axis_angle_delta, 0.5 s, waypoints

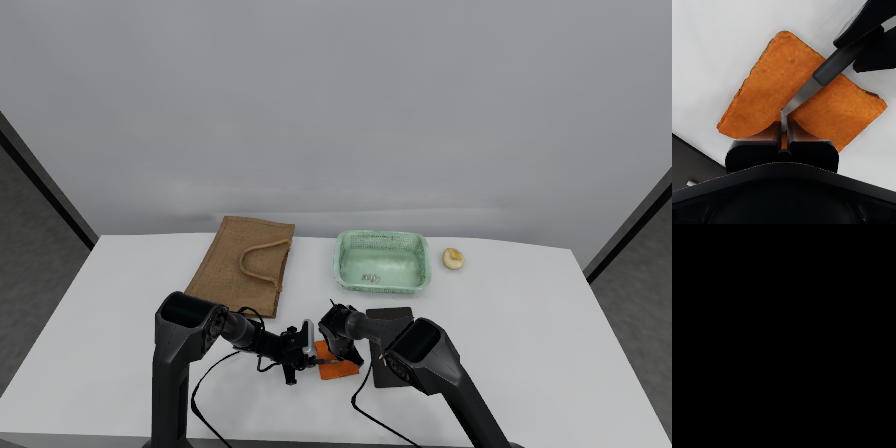R 306 2 20, 3 -4 -100, 67 74 -1, 4. L 282 88 32, 8 -61 -79, 99 10 2, 13. Camera -89 -12 989, 67 4 -74, 4 -100 -2

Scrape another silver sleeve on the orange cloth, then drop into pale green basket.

right rotation: 0.88 -0.41 0.23 0.9; gripper: 0.0
left position: 0.2 -0.3 -0.1; rotation: -0.17 -0.99 0.01 0.5; gripper: 0.0
